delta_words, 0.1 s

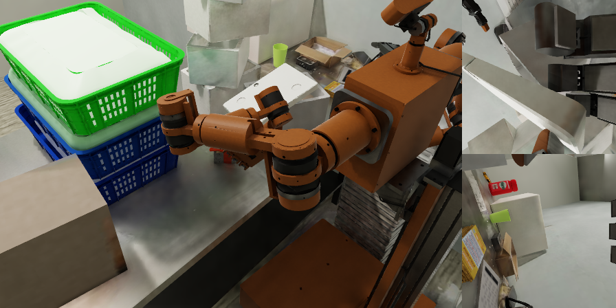R 557 829 1410, -62 35 71, -63 32 -71, 114, tips -129 -30 147, -227 -163 111, -204 -195 108, -176 -221 96. L 68 844 1134, 42 -35 84, 37 91 19, 0, tips -141 67 120, -138 108 116, -85 103 98, -41 101 67. Camera 1049, 0 67 75, 100 0 0

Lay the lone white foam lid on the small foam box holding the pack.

R right 0i500500500r501500501 L right 17 up 11 away 40 tipaway 3 cw 13 tipleft 5t500500500i500500501m500500501r500500500
